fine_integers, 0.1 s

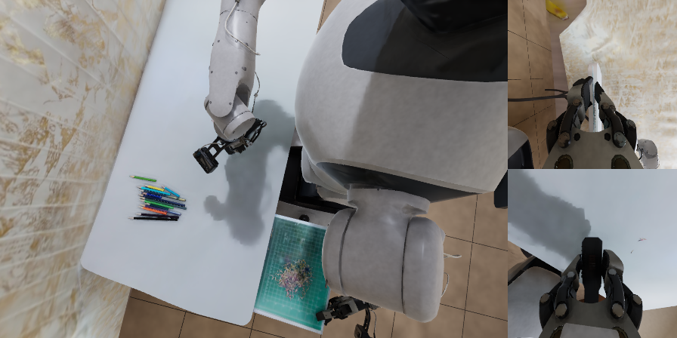R 271 26 81, 4 5 -100, 76 -65 0, 36. L -91 499 12, 82 56 -12, 15 -1 99, 2. Camera 170 210 851, 3 -15 -99, -98 -18 0
27064,2632,8088,-28254,-12987,-905,3553,-9111,49915,1222,10131,17271,16118,249

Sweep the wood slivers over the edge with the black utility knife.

28554,279,7477,-29060,-11571,-1113,0,-9112,49900,1218,10136,17265,16111,0
